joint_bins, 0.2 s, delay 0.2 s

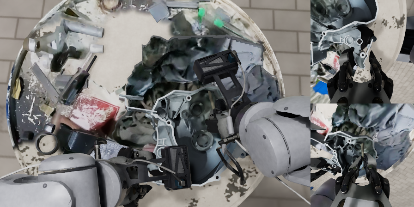R joints 47 -60 -59 -120 56 26 9, 409 -121 88, 37 25 -89, 35 -93 -11, 5. L joints 30 -51 -16 -126 40 -6 -73, 299 19 66, 20 -37 -91, -98 -10 -18, 40. Camera 229 -1 805, 27 0 -96, -2 -100 0

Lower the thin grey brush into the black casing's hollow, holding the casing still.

121 124 128 134 128 127 128 0 128 128 128 128 128 128 128 1
